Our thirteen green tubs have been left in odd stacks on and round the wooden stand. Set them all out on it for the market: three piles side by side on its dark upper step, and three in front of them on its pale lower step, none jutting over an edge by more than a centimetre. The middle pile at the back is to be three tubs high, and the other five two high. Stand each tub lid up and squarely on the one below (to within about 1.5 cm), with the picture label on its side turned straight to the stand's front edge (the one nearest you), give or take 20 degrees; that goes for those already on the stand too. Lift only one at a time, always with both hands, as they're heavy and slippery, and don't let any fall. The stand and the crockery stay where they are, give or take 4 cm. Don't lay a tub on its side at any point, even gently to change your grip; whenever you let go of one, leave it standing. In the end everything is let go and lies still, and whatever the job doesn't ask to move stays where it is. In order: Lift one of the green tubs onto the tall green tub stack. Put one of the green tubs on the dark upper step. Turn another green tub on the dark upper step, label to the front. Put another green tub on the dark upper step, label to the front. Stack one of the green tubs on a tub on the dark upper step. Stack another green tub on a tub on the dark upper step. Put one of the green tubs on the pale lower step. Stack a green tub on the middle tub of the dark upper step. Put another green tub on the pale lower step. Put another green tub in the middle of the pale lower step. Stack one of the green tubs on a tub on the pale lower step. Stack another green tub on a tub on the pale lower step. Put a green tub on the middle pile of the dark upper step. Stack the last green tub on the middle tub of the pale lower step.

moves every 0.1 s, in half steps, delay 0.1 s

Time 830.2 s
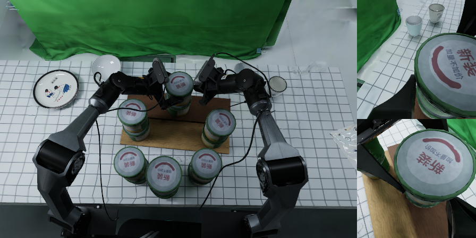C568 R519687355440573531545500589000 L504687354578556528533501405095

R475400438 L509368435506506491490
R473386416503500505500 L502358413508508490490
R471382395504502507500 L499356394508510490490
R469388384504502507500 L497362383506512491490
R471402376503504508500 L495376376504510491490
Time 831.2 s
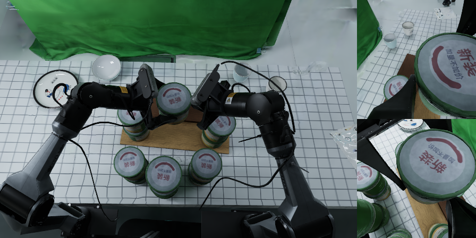C568 R514654322440572534548498588000 L499654322580556520523502403095

R484460437503502508500 L501438431502504489490
R483458432504502510500 L500436425502502489490
R482452419505500511500 L498430411504502488490
R483458440505500511500 L502438432504502488490
R485460439505500511500 L501442431504502488490
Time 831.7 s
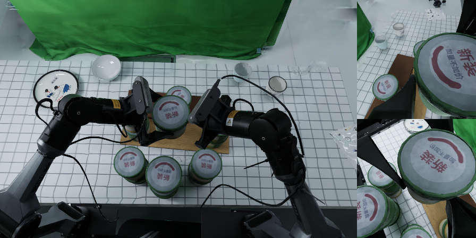C568 R513647308440571535549498587000 L497647309580557517520501402095

R483462432505500511500 L501444426502502489490
R483458421505498511500 L496440412501502487490
R484464441503498512500 L500446433501502487490
R483468440503496512500 L499450432503500486490
R483470435505496511500 L498452426503500486490
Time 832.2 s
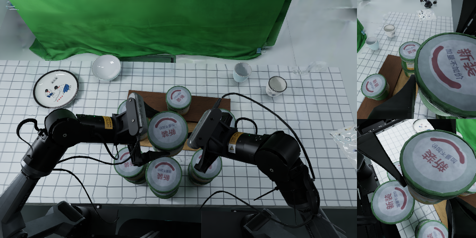C568 R511642294438570535547498588000 L495642295580558514517501401095

R481468425506494513500 L495452418503500486490
R481472425506492513500 L497458417502500485490
R482482426503490512500 L499466420502500485490
R485500450505492511500 L502484444502498485490
R487514473505496511500 L505498466504496483490
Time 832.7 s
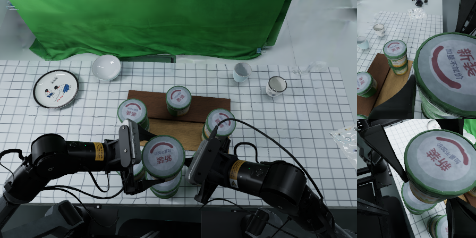C568 R509640278435570530539497592000 L494641279580558511514500401095

R488520496505500511500 L508506490504494483490
R488520510506504513500 L507506503505494482490
R487516513507504515500 L507500507505494482490
R490510514508504516500 L507496507507496481490
R491504513507504512500 L507494507505496485490
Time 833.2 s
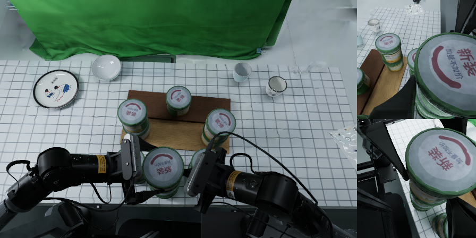C568 R509648275434569529538498593000 L493648276581557511514500401094

R492506510504504507500 L507500507502496492490
R496506509502504503500 L504506507501496497490
R499508510503504501500 L501512509500496500490
R505506508 L501512509500496500514
R513504509 L498510508501496502505
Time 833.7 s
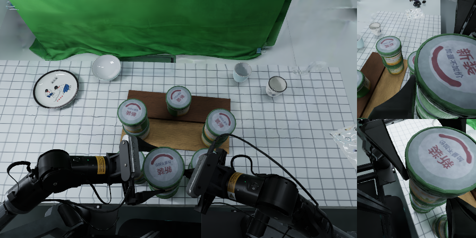C568 R509650275433569529538498593000 L494648276582555512514500401095

R517498508 L484504505501496497500
R523490507503504505500 L472494504503496493500
R521478503504502507500 L458480498504498488500
R518466503505502508500 L451468493505498482500
R514456500506502510500 L454460491505500478500
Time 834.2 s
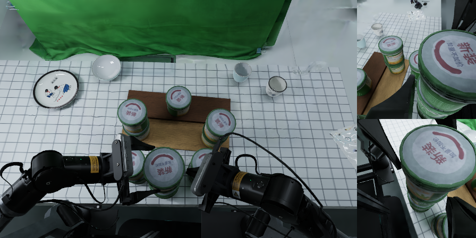C568 R511648276433568530539498592000 L489646276585551513515500401098

R514446500507502512500 L460456492504500476500
R515446502507502512500 L470456493504500476500
R515448502507502512500 L476456492504500476500
R513464501505502508500 L486472492504500483500
R508480502503502505500 L492488495502500492500
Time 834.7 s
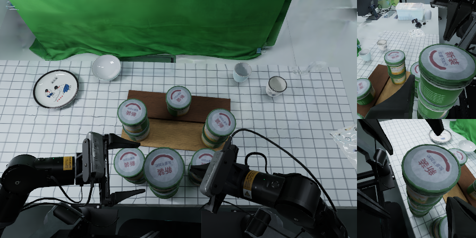C568 R513639275428562532539498592000 L483637275592537514515500401098

R507490503 L496500498
R507494503 L496504500
R507494503 L496504500
R507494503 L496504500
R504494502 L498504501
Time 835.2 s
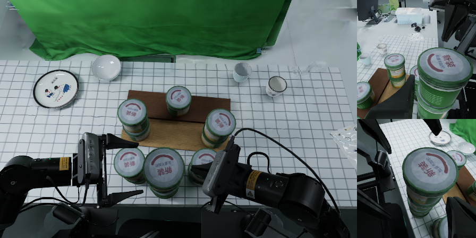C568 R513638275428562532539498592000 L483637275592536514515500401098

R504496502
R502496503
hold
hold
hold
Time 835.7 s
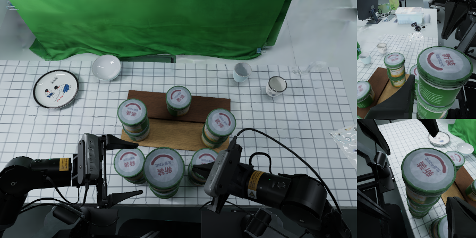C568 R514638276428561532539498592000 L482637275592536514515500401098

hold
R497496507497506502540 L496500505504496502460
R497496514492512505540 L491504508505494504460
R493494523483522511540 L484508515510492508460
R492492531476528515540 L480512520512490511460
R490492540471532518540 L474518526516488514460
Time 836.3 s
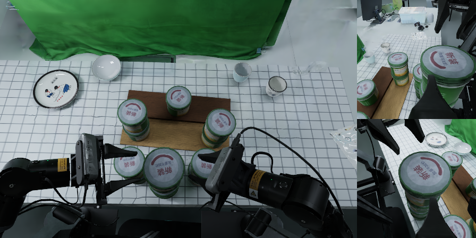C568 R514636277428559535545503589052 L481637276591537518518503402043

R485496547469534518538 L470520528517486515465
R478502552464532518521 L468526532516486518481
R473506555462532519508 L466530536515486519500
R469512560461530520500 L462536545512484523500
R464518563460530518500 L458542550509482525500
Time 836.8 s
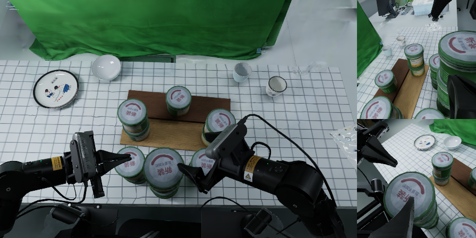C568 R512635287430558540564529571098 L474641283584543533528518406000

R458528569460524516500 L457548556505482527500
R453536572464518514500 L456556561500482526500
R455536564469512510500 L461554558496486524500
R455544559475504506500 L463558561491486523500
R454548558482496505500 L464560563487488520500
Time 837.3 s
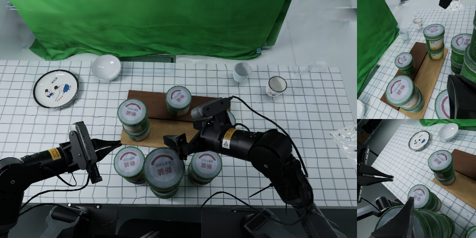C568 R505642300430562536570547554098 L467648293573552544536525410000

R453552561487492501500 L462562564484486520500
R462542545491492501500 L472550549485490514500
R463544542499486498500 L472550546486490511500
R460550545507478496500 L469552553485490510500
R456556547510474494500 L467554556485490510500
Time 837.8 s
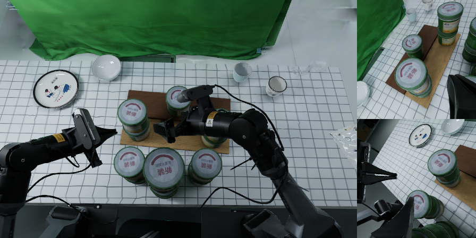C568 R498650310429564528567550555098 L461657304564562545542521412000

R456564547515470490500 L466554559484488508500
R457566544521466489500 L466554559483488506500
R459564543526464488500 L467554556483488503500
R459562540529462489500 L469552553485488502500
R461558536531464490500 L472550549485490502500
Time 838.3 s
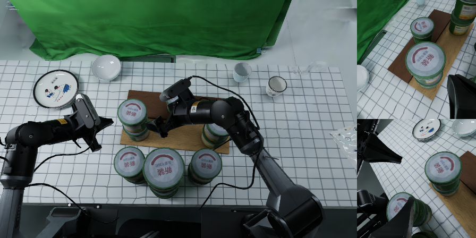C568 R490663318428567520555537575098 L455667315558569543549513414000

R464558532531464490500 L475544547486490500500
R464554530530464491500 L476540544487492499500
R468548525526468493500 L480534539491492496500
R473538517521474496500 L484526531493494497500
R475532513518478495500 L488522526493494497500
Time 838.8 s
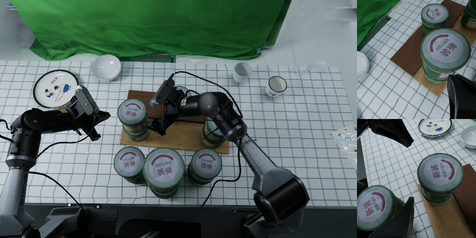C568 R484674326428568517535515592098 L450676323555572541555506417000

R478528509515482498500 L491522523493496497500
R478526507512484497500 L491520520493496497500
R482524505509486499500 L492518517494496499500
R482520502506488498500 L492514514
R483520503506490498500 L492514514
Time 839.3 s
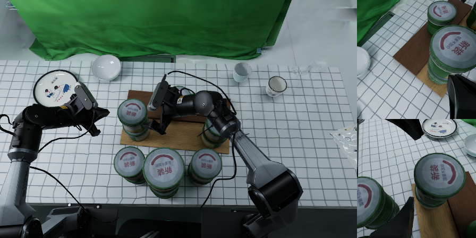C568 R482678328428567516526504597098 L448678327555573541557503418000

R483520503506490498500 L492514514496498498500
R482520502506490498500 L492514514
R486516500503492501500 L495512510
R488512496 L497510507
R490508495 L500508504
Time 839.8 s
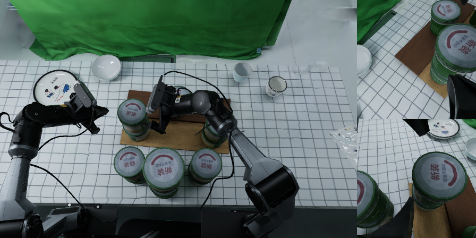C568 R481680329428567516521499598098 L447679328555572542558503419000

R492508495 L499508503
R492510495 L499508503
R492510495 L499506503
R492508495
R495506496
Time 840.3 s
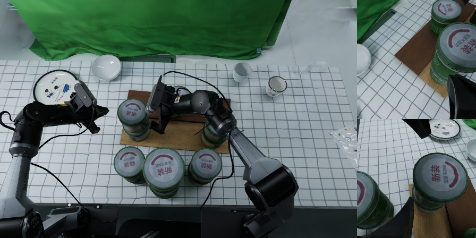C568 R480681329427567515520500598098 L447681329555573541558501419000

R498504497
hold
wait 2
R493520500499502498500 L504516500
R487538501500504496500 L510534501
R473552503500504496500 L513554501
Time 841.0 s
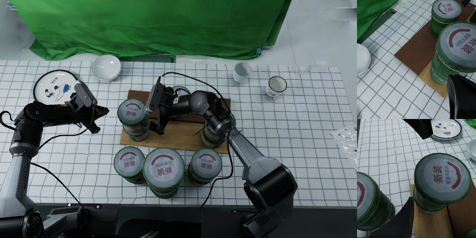C568 R478683329427567515521500598098 L447682329555573541558501419000

R468556506498506497500 L514564503
R463550509 L515560502498502501500
R460540511 L517552504
R461526510 L517536504
R464512511 L515524502
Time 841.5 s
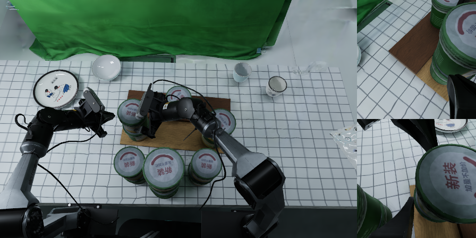C568 R472693329429569515522501598098 L449693329556573539558500418000

R475498509501502502491 L517512501
R486494504503500501491 L518506498
R484484494504498502460 L518502495
R479476490505496504460 L517498494499502498500
R479464490506496506460 L514492496
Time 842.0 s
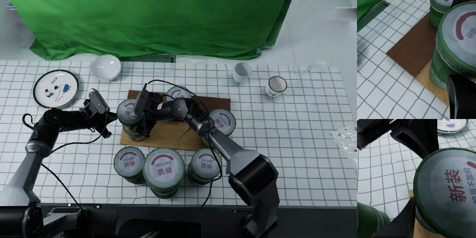C568 R468695330429569516523501597094 L452694330555573540557502418000

R479454492508498509490 L516486495501502497500
R479434490506498510490 L515466493
R480414487507498512490 L515448493
R483404496507498512490 L516436499502504496500
R486396504507498512490 L520430506504506495500
